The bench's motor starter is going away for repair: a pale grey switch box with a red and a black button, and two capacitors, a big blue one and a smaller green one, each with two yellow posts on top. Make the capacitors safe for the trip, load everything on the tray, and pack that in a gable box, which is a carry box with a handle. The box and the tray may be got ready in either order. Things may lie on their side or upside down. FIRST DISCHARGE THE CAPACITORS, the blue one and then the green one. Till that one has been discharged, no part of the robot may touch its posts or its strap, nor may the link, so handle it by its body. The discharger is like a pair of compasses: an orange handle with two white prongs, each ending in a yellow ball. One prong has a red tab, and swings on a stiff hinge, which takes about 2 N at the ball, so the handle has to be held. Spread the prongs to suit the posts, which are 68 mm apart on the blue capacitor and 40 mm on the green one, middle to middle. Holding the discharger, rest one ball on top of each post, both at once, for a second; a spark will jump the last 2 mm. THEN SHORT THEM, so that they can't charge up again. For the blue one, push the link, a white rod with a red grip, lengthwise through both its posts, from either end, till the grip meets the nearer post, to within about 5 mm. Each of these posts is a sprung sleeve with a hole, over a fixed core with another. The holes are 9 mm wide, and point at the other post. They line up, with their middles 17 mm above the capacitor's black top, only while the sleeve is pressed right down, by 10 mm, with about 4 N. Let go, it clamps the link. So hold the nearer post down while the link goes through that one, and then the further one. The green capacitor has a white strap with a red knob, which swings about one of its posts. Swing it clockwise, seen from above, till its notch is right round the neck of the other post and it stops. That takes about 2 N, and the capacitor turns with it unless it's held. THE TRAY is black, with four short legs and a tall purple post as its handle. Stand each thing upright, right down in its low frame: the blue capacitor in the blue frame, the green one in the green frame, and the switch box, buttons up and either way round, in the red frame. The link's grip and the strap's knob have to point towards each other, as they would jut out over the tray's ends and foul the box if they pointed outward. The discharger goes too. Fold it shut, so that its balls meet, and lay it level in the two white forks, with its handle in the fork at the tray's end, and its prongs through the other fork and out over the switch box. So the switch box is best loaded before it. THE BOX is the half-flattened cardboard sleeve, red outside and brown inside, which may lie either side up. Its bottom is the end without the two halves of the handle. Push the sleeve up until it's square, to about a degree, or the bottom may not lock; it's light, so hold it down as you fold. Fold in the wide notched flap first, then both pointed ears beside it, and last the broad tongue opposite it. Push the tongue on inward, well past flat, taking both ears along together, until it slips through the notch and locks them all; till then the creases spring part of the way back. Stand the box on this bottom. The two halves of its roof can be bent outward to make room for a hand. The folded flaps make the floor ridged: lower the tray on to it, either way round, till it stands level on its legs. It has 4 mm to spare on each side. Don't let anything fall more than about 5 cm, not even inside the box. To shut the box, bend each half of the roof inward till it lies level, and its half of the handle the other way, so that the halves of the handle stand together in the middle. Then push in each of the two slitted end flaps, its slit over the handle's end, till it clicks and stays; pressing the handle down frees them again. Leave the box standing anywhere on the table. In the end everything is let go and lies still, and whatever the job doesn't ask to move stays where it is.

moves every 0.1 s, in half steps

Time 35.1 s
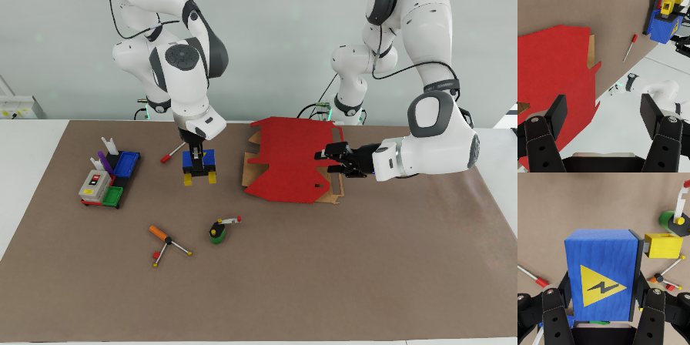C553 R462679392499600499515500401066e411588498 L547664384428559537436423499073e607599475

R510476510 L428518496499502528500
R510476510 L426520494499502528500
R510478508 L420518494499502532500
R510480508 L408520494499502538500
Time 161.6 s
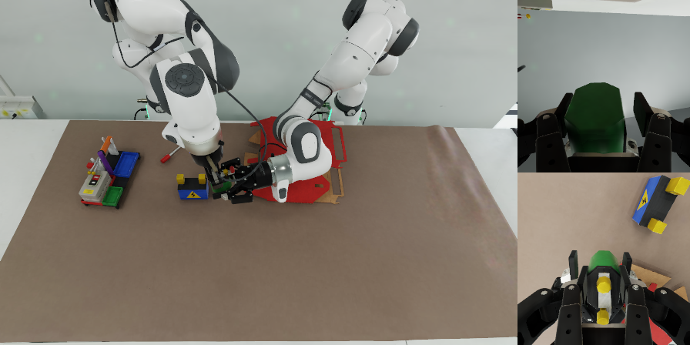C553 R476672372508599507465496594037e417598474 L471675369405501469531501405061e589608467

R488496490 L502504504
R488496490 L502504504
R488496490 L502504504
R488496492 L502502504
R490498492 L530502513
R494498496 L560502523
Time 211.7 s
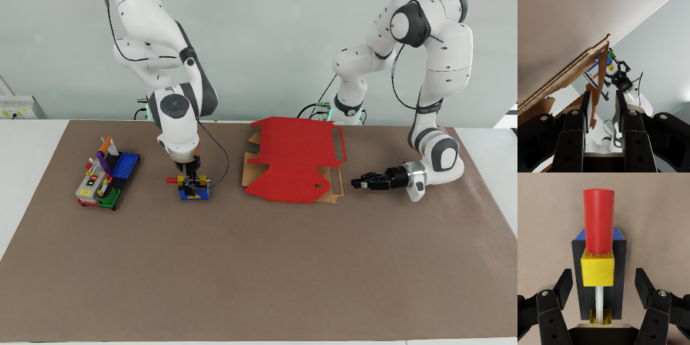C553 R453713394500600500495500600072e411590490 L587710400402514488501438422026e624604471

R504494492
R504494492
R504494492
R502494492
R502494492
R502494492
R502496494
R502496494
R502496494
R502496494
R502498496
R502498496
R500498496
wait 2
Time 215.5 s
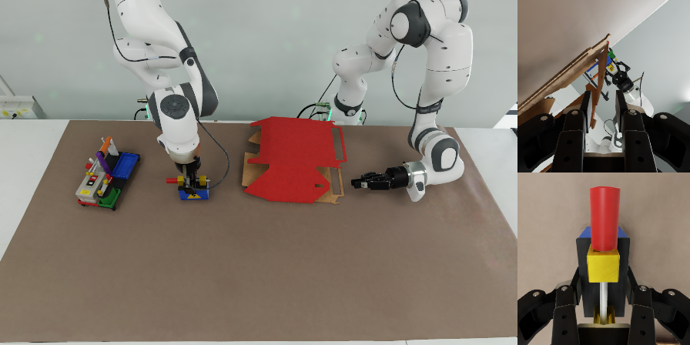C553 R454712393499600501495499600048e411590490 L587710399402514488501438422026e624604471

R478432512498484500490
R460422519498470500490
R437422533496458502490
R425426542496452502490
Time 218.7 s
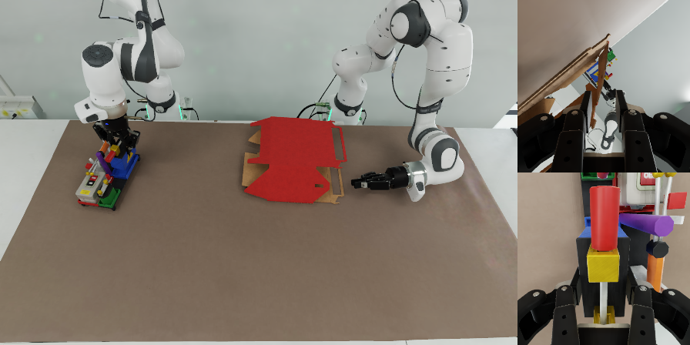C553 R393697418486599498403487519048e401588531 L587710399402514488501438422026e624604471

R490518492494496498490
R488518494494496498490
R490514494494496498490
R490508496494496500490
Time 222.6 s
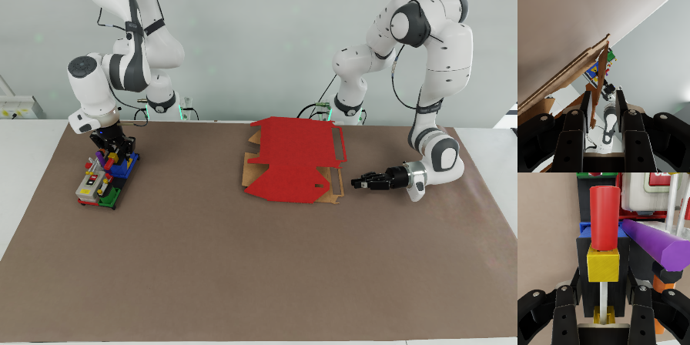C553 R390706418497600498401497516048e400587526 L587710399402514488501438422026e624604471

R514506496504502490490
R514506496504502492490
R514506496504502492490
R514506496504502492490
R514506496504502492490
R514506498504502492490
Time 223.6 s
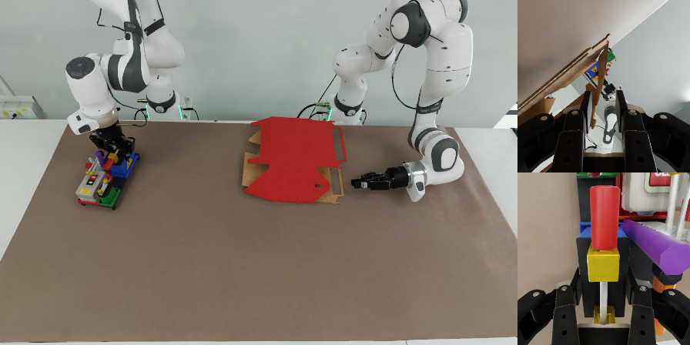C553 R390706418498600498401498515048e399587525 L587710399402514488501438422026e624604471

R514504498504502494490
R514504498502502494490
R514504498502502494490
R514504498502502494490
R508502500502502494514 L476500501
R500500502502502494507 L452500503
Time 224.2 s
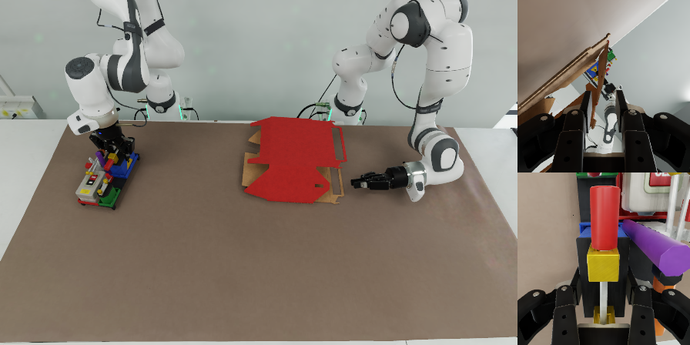C553 R390706418498600499401498516049e399587525 L586710400402513489500438422026e624604471

R500500502502502494507 L426500502
R502500502502502494500 L410500502
R506476502 L402498500
R508452500 L400496500500494498500
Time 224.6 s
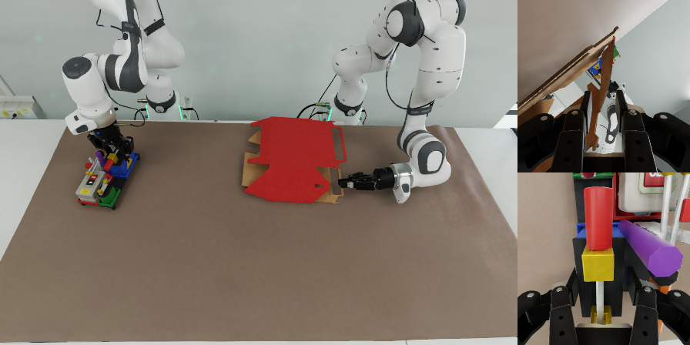C553 R389705418499600499401499516054e399587525 L574711400401513492499439421026e621604471

R508432502 L414492502498494498500
R510416504 L426490500498492498500
R510408508 L438490501498492498500
R512412512 L446492499498490496500
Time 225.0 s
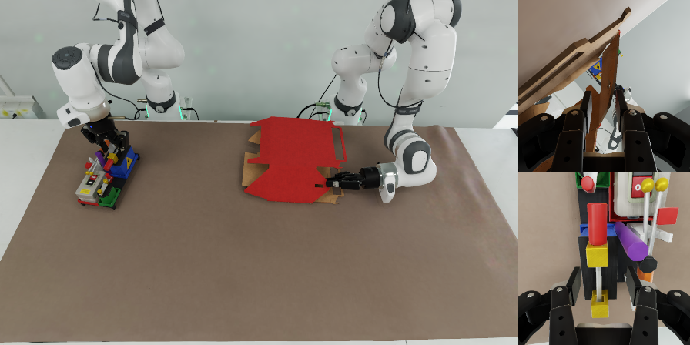C553 R388696416499600500401499517054e399587527 L563711401401512492498439421026e617603471

R514432514 L458492499498490496500
R516456516 L460492499498492498500
R518476514 L462492499498492498500
R518488514 L462492499496492498500
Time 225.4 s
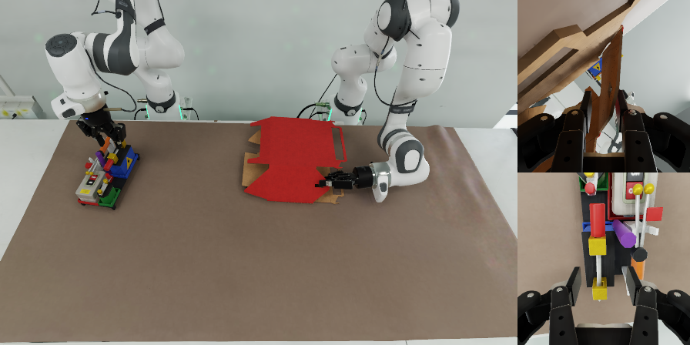C553 R388690416499600499401499517054e399588531 L557711401401513492498439421026e615602472

R516492514 L470494497496492498500
R516492514 L474494497496492496500
R516492514 L476494497496492496500
R516492514 L476492497496492498500
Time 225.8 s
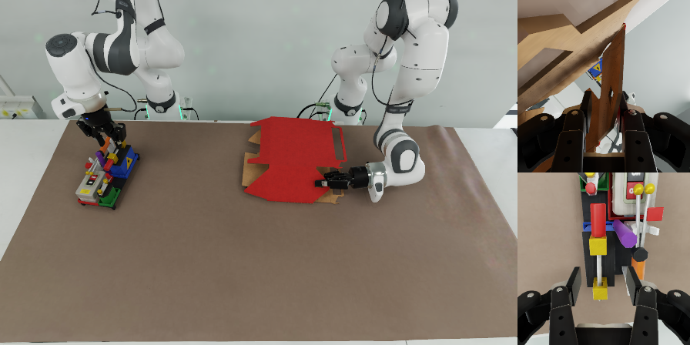C553 R388690416499600499401499517054e399588531 L554711401401513492498439421026e614602472

R516492514 L474492499496492498500
R512490512 L474492499496492498500
R508492510 L476494499496492496500
R504494508 L482494500496492496500
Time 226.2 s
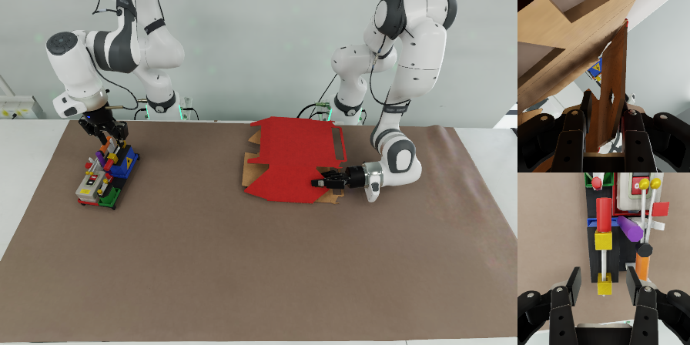C553 R390689417501600500401501516054e399588532 L551711401401513493498439421026e613602472

R502498506 L488494498496492496500
R500502504 L492492498496490498500
R500502504 L494492498496490498500
R500502504 L494494498496492498500
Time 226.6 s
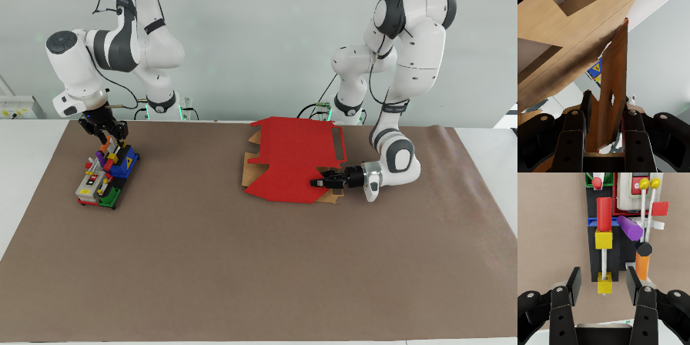C553 R390688417501600500401501516054e399588532 L550711401401513492499439421026e613602472

R500502504 L494494498496492498500
R500502504 L494494498496492498500
R500502504 L494494498496492498500
R500502504 L494494498496492498500
R500502504 L494494498496492498500
R500502504 L494494500496494498500
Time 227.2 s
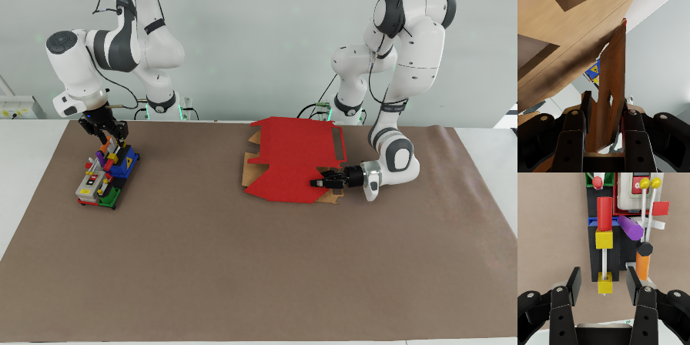C553 R390688417501600500401501516054e399588532 L550711401401513490500439421026e612601472

R500502504 L498494502
hold
L504498498
L504500498
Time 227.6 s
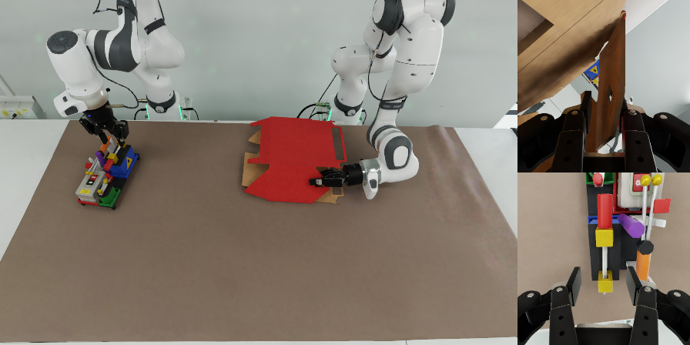C553 R390689418501600500401501516054e399588533 L549710401401513489500438421026e612600474

L504502498
L504502498
L504502496
L502502496
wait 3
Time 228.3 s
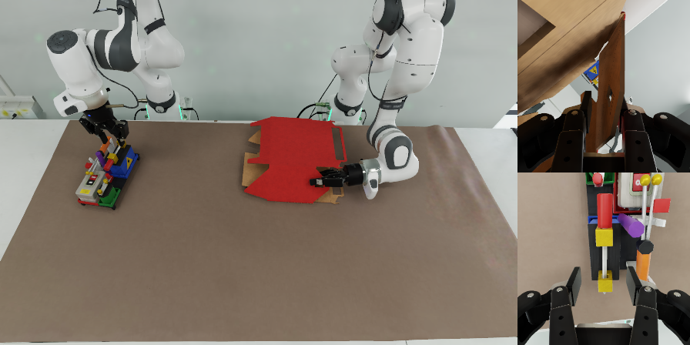C553 R390689418501600500401501516054e399588533 L550710401402513489501438421026e612600474

L502502498500500500473
L502502498500500500473
L502502498500500500475
L500500498500500500491
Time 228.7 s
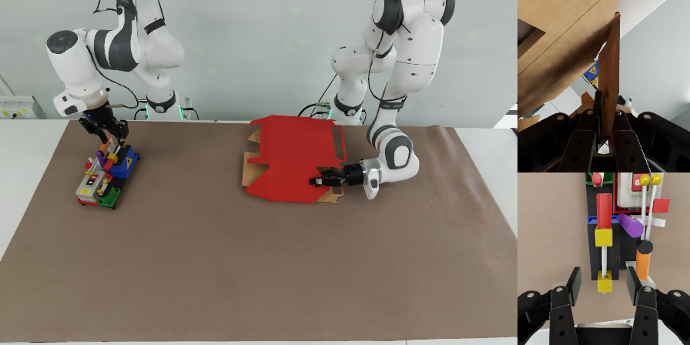C553 R390689418501600500401501517054e399588533 L550710401402513488501437422006e611600474

L500504502502500498494
L500506502502500498494
L500508502502500498495
L500508504
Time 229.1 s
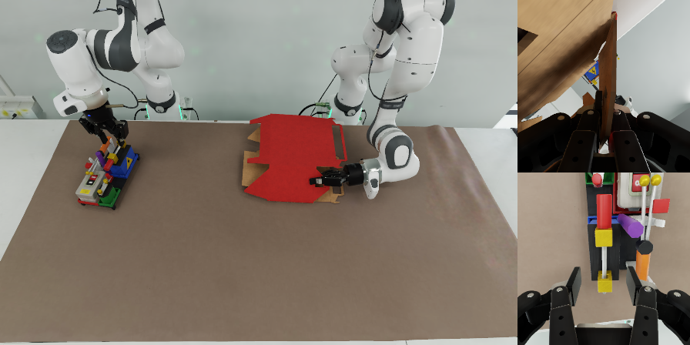C553 R390689418501600499401501517054e399588533 L550709401402513488501437422005e611600474

L500508504
L500508504
L500508504
R530500501504510494493 L500508504
R560498501506518488493 L500508504
R582498504510526484493 L500508504
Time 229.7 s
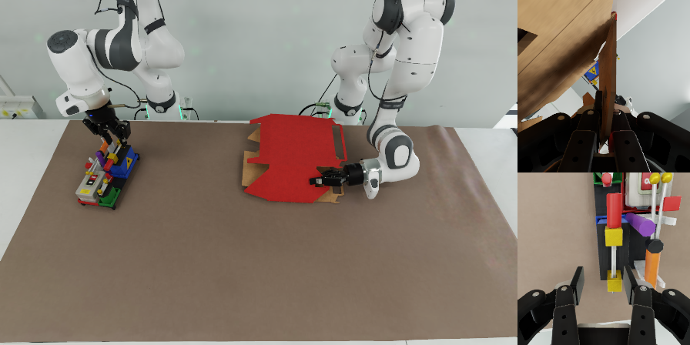C553 R395688418505600499402505521048e399588533 L550709401402513488501437422005e611600475

R594496506512530484492 L500504502
R600496508514530482493 L500500502
R600494506514530482493 L500496502
R600494504516530482492 L496494492504498500495
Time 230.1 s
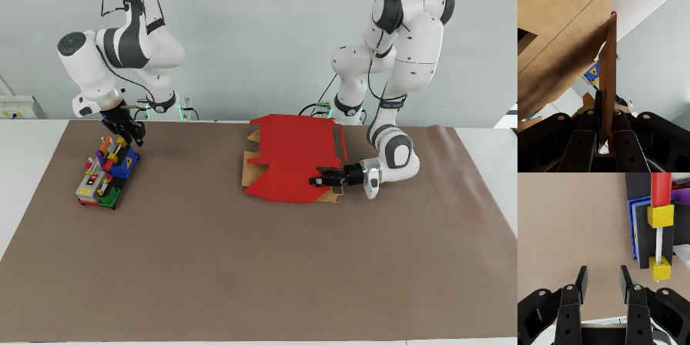C553 R407688419514599501406513533040e400588533 L550709401402514488501437422005e611600475

R600494504516532480493 L492492482504494500495
R598494502518532480493 L491490474504492498495
R600494502518530480493 L483488458504488498495
R600494502518530482493 L479486444504484496496
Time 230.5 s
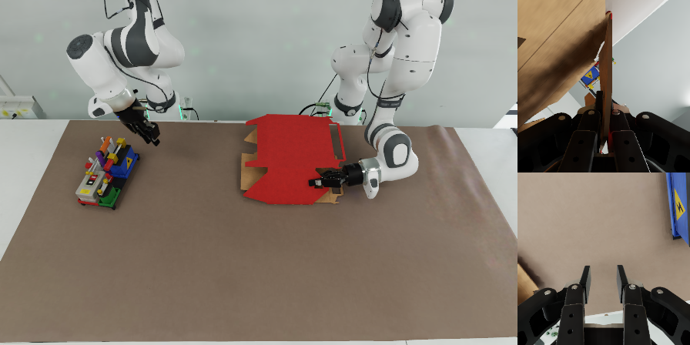C553 R423687420527596503416522549030e400588532 L548709398402515484504437422004e610599476

R600494502518530482493 L475482437504482496496
R602494500518530482492 L481484448504488498496
R604494498516530480493 L487484462502494500496
R602496496516530482493 L495486470
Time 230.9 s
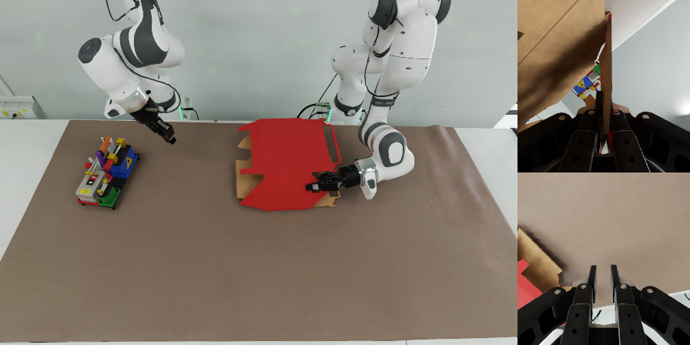C553 R438686421538593504426527562019e400588531 L546708393404517478507438422004e608598477

R602498496516530482494 L499490472
R604500496518530482494 L499492474500498502496
R604500498518528482495 L499496474
R604502500522528482500 L497496474
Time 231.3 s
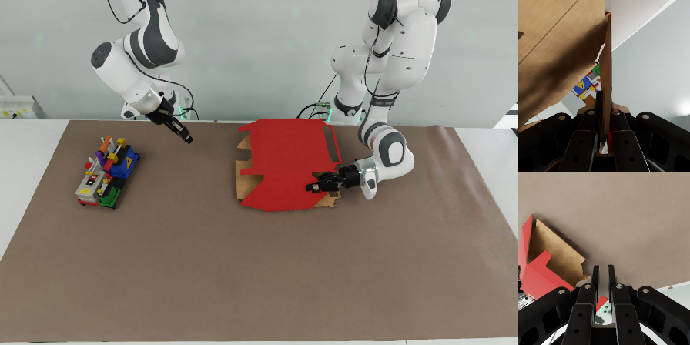C553 R452685421548588504439530573013e400587529 L546708393404517478507438422004e608598477

R606502500524526483500 L497496474
R604502500526524485500 L497496474
R606500496526524485495 L497496476
R608498494528524483495 L497496476
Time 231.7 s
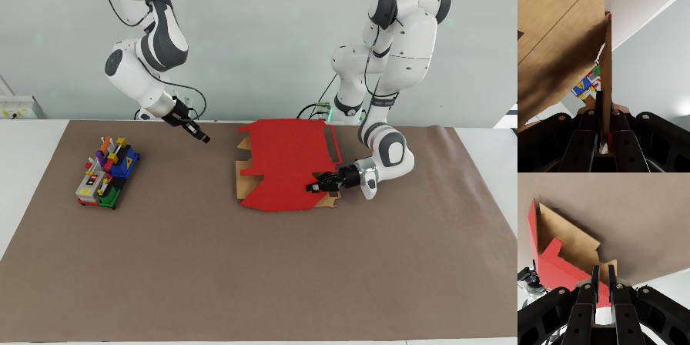C553 R465685422556583506450527582013e401587526 L546708393404517478507438422004e608598477

R608496494528522483495 L497496476
R610498494528522483500 L497496476
R612498494528522483500 L497496476
R610498494528522483500 L496496478
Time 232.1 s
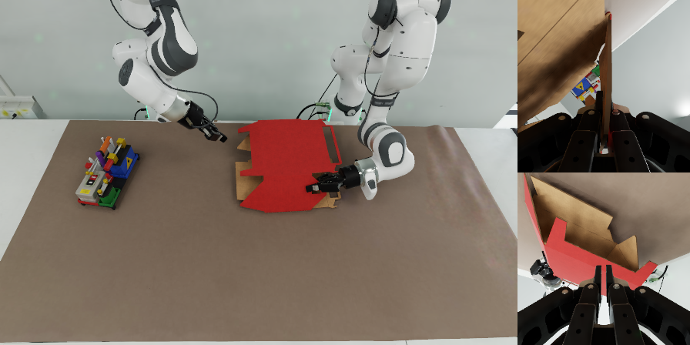C553 R481684423566575508464521591008e403586521 L546708392404518477507438422004e608599476

R612498496528522483495 L498496482
R612498496528522483495 L498498488
R612498496528520485500 L500498494
R614498496528520485500
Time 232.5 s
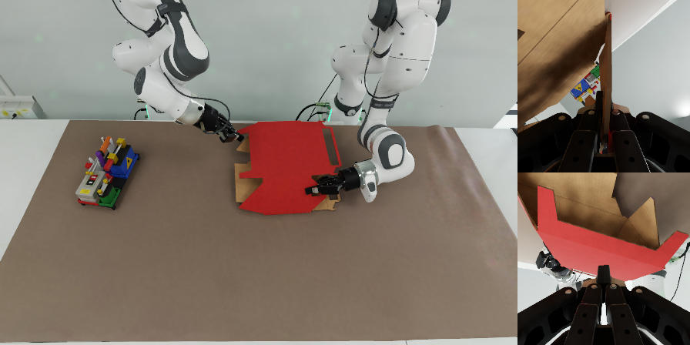C553 R495683423574567508477513596003e405586515 L545708390404518477507438422004e608599475

R616498496528522483500 L502496500
R610498496526520485500 L504496502
R590506498522516488490 L504496502
R574512498518510490497 L504496502
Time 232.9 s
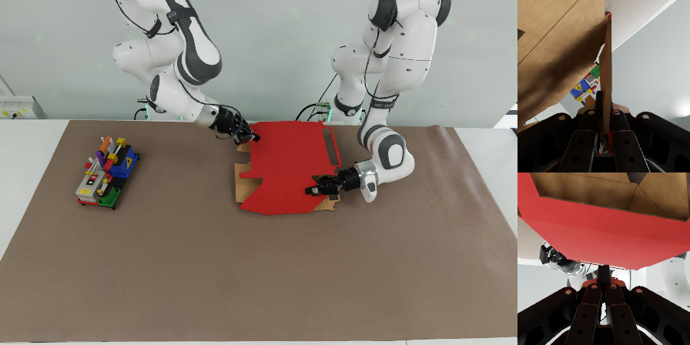C553 R507683423580560507488505599002e408586510 L545708390404517477507438422004e608599475

R554530497514506494497 L502496502
R540548497510504496500 L502496502
R532542497508502498500 L502492494514500504496
R528528499 L502486486530500505496
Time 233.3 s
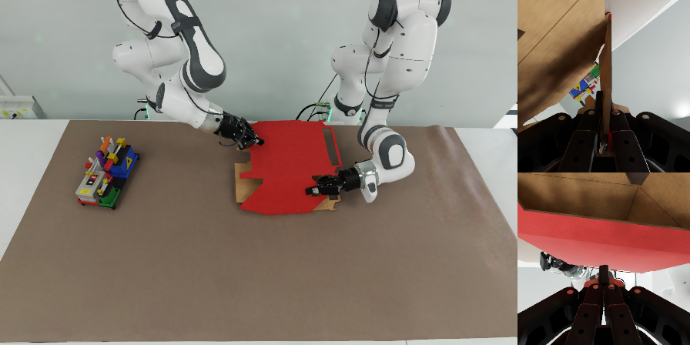C553 R510688423581558507491501600000e410586507 L545708389404517477509442419004e609599475

R526514499 L502482480540500505496
R526502499 L504484478544502505496
R526498501 L504486478546506503496
R524500501 L504490478546506503496
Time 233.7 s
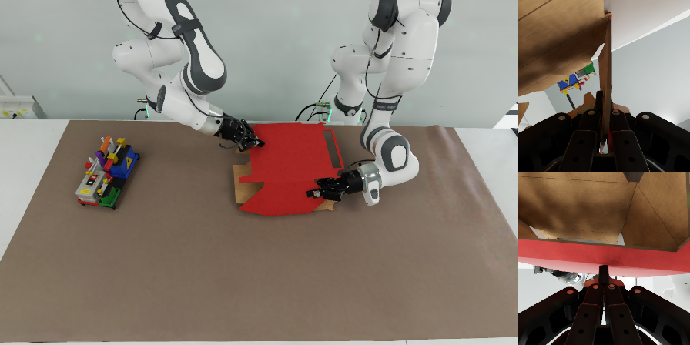C553 R510689422581558507491501600000e411587505 L545705385404519479512462408004e609600474

R524502503 L507492476546506503496
R524502503 L507494476546506503496
R524502503 L506496486532506503496
R524502503 L506498488530506503496
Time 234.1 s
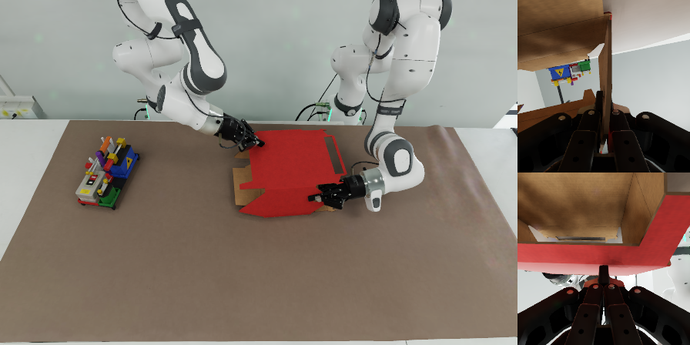C553 R511688422581558507491501600000e411587505 L546704380404520483514482403004e609602472

R524502503 L506498492528508503496
R520504500 L506498494530508503496
R514504498 L506502494530508503496
R508504496 L506504494530508503496
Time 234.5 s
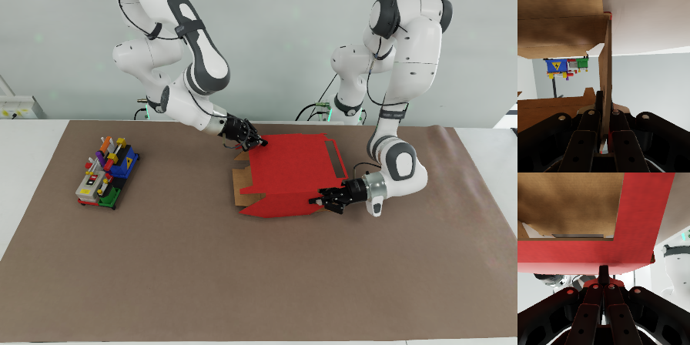C553 R513689423581558508490500600000e411587504 L546704378403521486514497401004e609603470

R502502496 L506506494530508503496
L506506498522508502496
L506506504514508500496
L506506508506508500496
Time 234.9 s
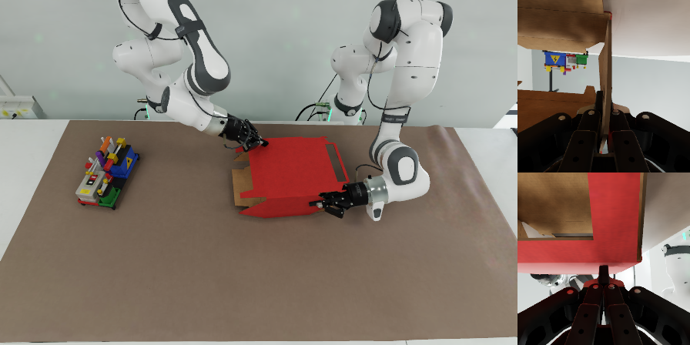C553 R513689423581557508490500600000e412587504 L546704376403520488514508401004e610605467

L506506512504508498496
L506506512502508498496
L508506512502508498496
L506506512502508498496
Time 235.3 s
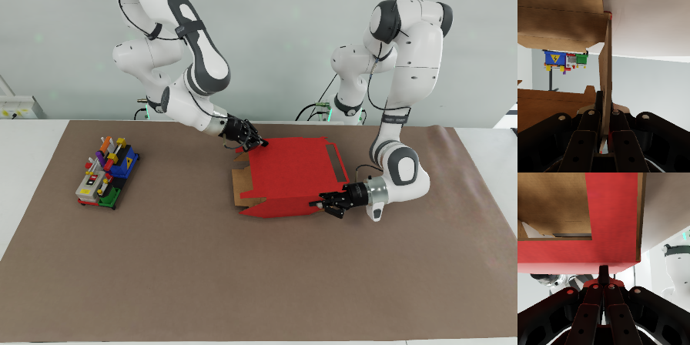C553 R513689423581557508490500600000e412587504 L546704375403520488514508401004e610605467

L508506512502508498496
L508506512502508498496
L508506514502508498496
L508506514500508498496
L508506514500508498496
L508506514500508498496
L508506514500508498496
R490488498 L508506514500508498496
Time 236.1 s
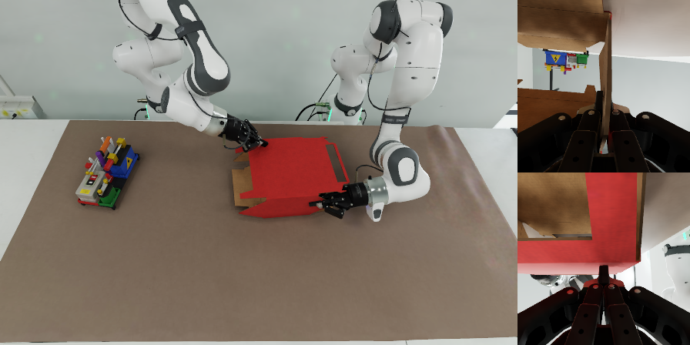C553 R513689423581557508491500600000e411587503 L546704376403520489513509401004e610605467

R482472494500498498500 L508506514502506498496
R475470473500498488500 L506506510
R471470457500496480500 L502506506
R467472433501494470500 L500506504
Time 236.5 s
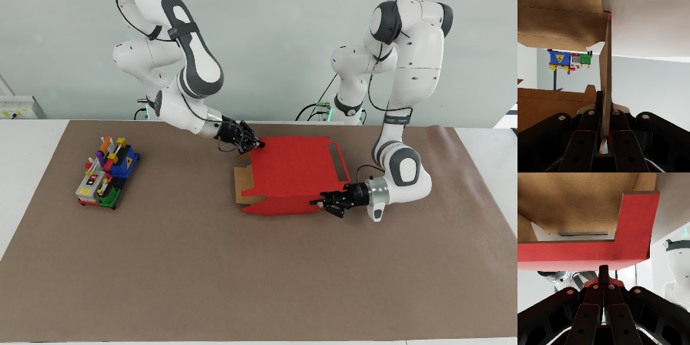C553 R510687419584553509491498600000e411587502 L547704377402520491511509401004e610605467

R470478415501494462500 L500506504
R478486414501496462500 L500506504
R480492410499496462500 L500506504
R484492410499496460500 L500506504
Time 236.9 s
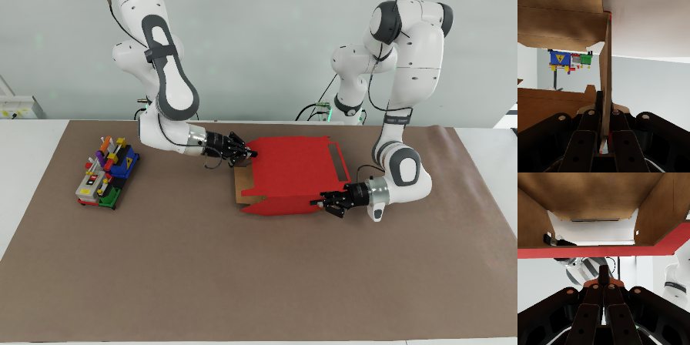C553 R505686408592538510490498599000e412590491 L547704377402520491511509401004e610605467

R489496430499496468500 L500506504
R493502448497496476500 L500506504
R497518470496498486500 L500506504
R500526486496498490500 L500506504
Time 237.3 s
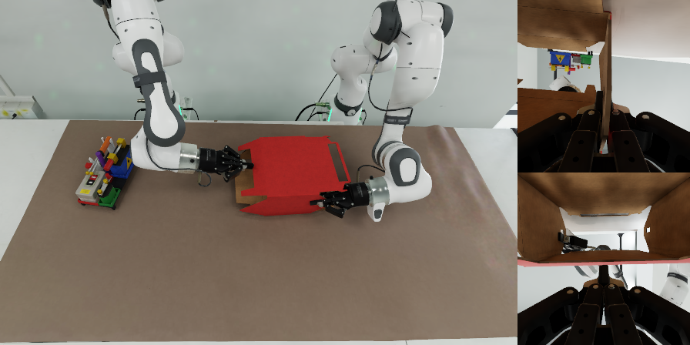C553 R502690400595529511489497599000e413594481 L547704377402520491511509401004e610605467

R502514494496498492500 L500506504
R508510496494498492500 L500506502
R514510498494498492500 L500506502
R524508499494498494500 L500506502
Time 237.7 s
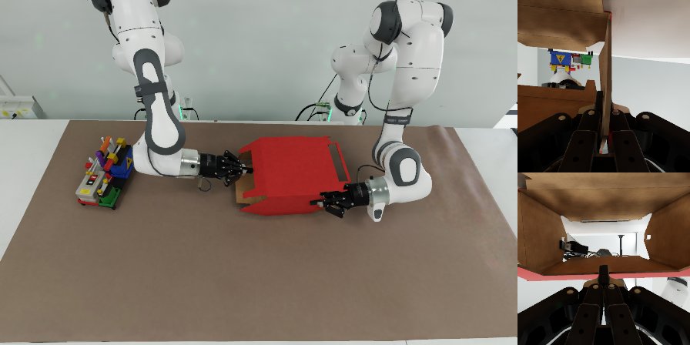C553 R502696400595528511489498599000e415596477 L547704377402520491511509401004e610605467

R530506501496498494500 L500506502
R534502501496498494500 L500506502
R530496501494498496500 L500506502
R532490501494498496500 L500506502
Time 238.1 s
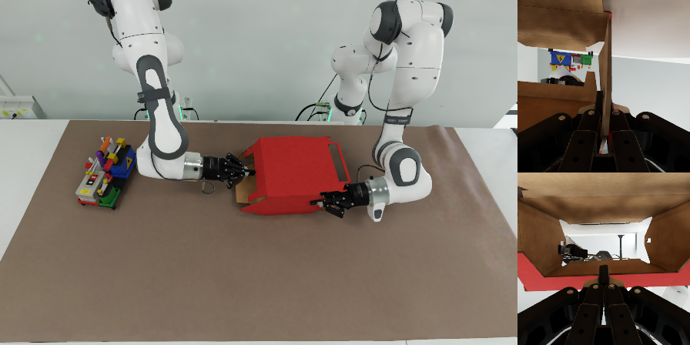C553 R504698400596527511489497599000e416597475 L547704377402520491511510401004e610605467

R532488501494498496500 L500506502
R536488501494498496500 L500506502
R536488499494498496500 L500506502
R534488499494500496500 L500506502
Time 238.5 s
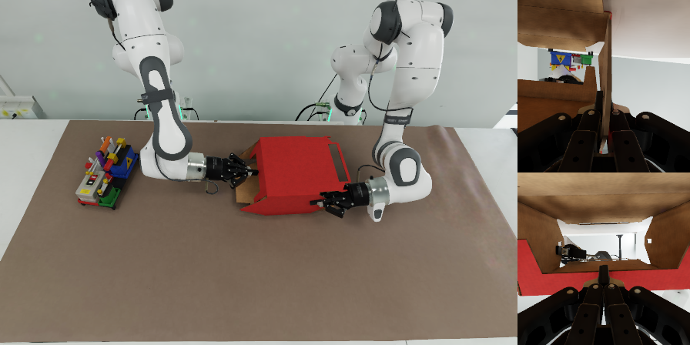C553 R506699401596527512488497599000e416597474 L547704377402520491511510401004e610605467

R528488497494500498500 L500506502
R522486496494500498500 L500506502
R518486496494500498500 L500506502
R516484496494500496500 L500506502
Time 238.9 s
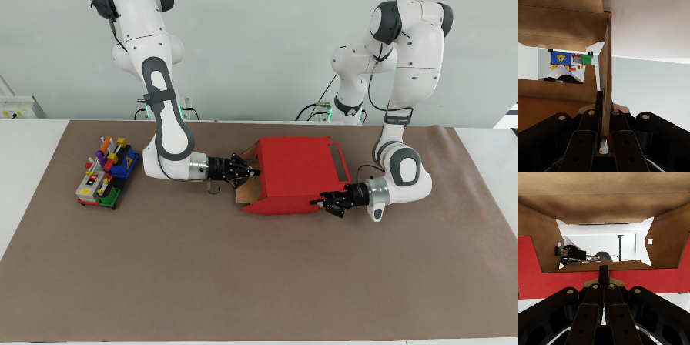C553 R508699401595527512488497599000e417598474 L547704377402520491511510401004e610605467

R516484496494500496500 L500506502
R516484496494500496500 L500506502
R514484496494500496500 L500506502
R514486496494500496500 L500506502
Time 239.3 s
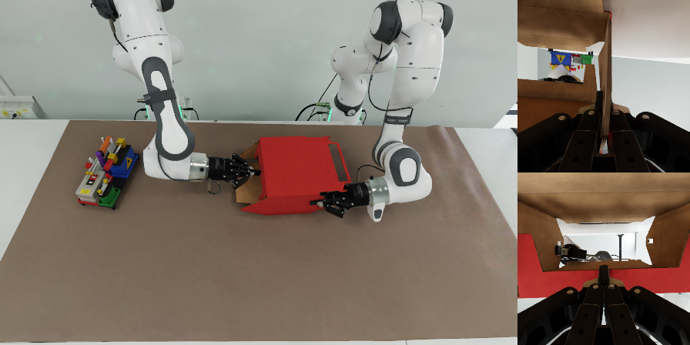C553 R508699401596527512488498599000e417598474 L547704377402520491511510401004e610605467

R512488498 L500506502
R512488498 L500506502
R512488498 L500506502
R510488498 L500506502
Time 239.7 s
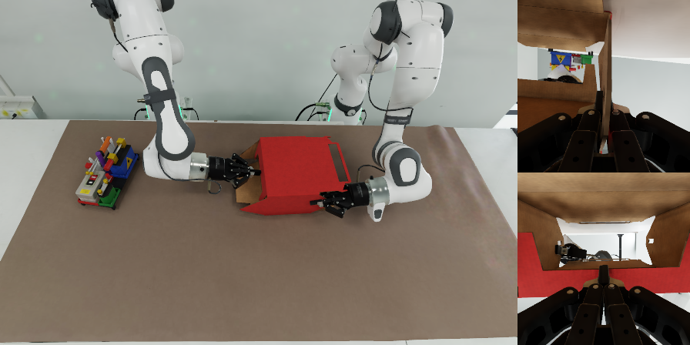C553 R509699401596526512488498599000e417598474 L547704377402520492511510401004e610605467

R510488498 L500506502
R508490498 L500506502
R508490498 L500506502
R508490498 L500506502
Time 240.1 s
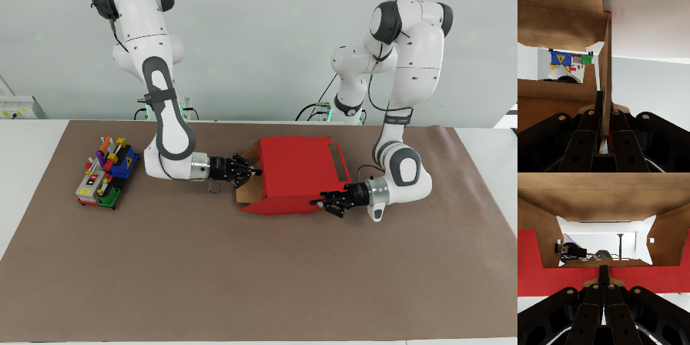C553 R509698401596526512488499599000e417598474 L547704377402520492511510401004e610605467

R506492498 L500506502
R502494498 L500506502
R500494498 L498506502
R498496498 L498506502
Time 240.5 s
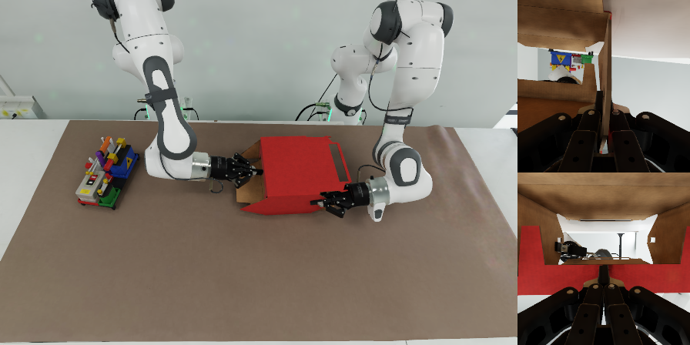C553 R510697400596526511488500599000e417598474 L547704377402520492511510401004e610605467

L498506502
L498506502
L498506502
L498506502
L498506502
L498506502
L498506502
L498506502
L498506502
R498500508 L498506504494500498496
R498500516 L498506506492500498496
R500500522 L498506506492500498496
R499500528 L498506506492500498496
R499500526 L498506506492500498496
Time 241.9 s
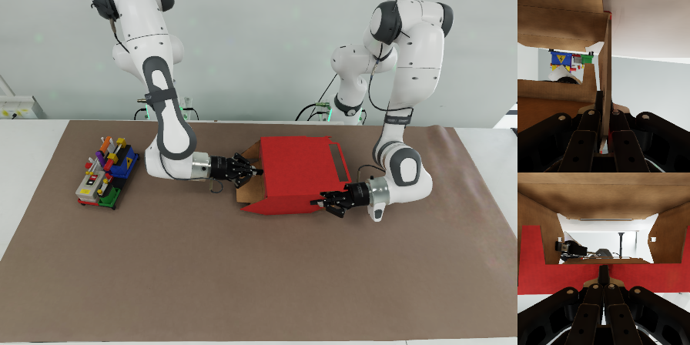C553 R510698400596525511489500599000e417598474 L547704377402520492510509401004e610605467

R499498532 L498506506492500498496
R499498536 L498506506492500498496
R499496534 L498506506494500498496
R505496532 L498506504494500498496
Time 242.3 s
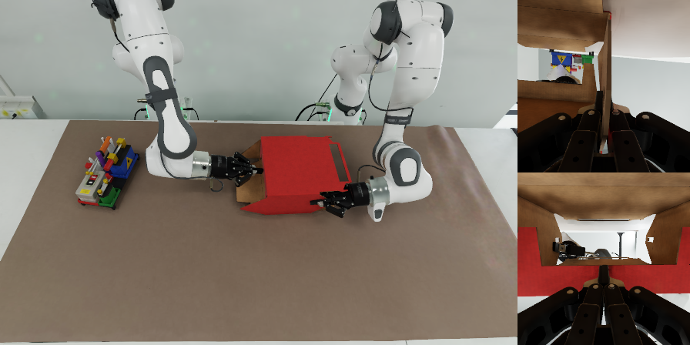C553 R510698402596525511489500599000e417597474 L547704377402520492510509401004e610605467

R509496528 L498506504494500498496
R509496526 L498506504494500498496
R509496524 L498506504494498498496
R508496522 L498506504494498498496
